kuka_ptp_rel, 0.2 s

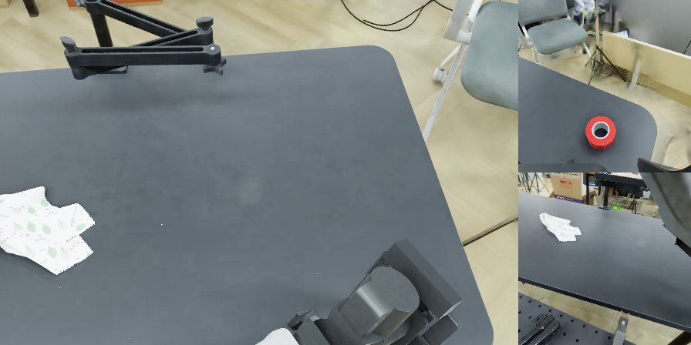R joints -57 121 79 12 -1 0, 313 -475 83, 48 -72 -49, -83 -56 0, 71. Camera 55 -266 804, 57 0 -82, -1 -100 0

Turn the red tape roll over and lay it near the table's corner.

PTP_REL {A1 -0.02, A2 -0.06, A3 0.11, A4 -0.09, A5 -0.02, A6 -0.01}
GRIP(72.0)
